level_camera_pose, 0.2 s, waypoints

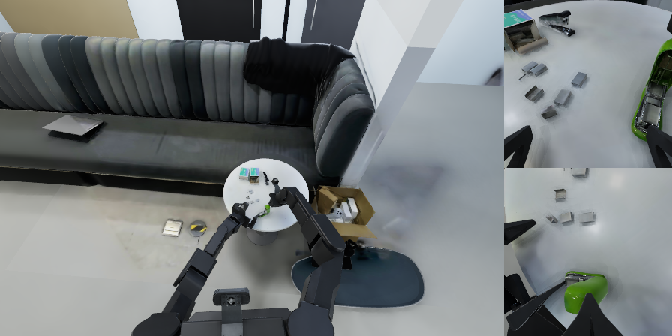R 96 1150 672, -49 86 15, 84 42 34, 0. L -9 1209 665, 56 41 72, 78 5 -63, 99. Camera 1229, 0 78 62, 100 0 0
R524788418451586515584542534000 L498802416556541572578505437099

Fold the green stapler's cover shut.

R519790414450586514583543536000 L498802416556542572578505437099
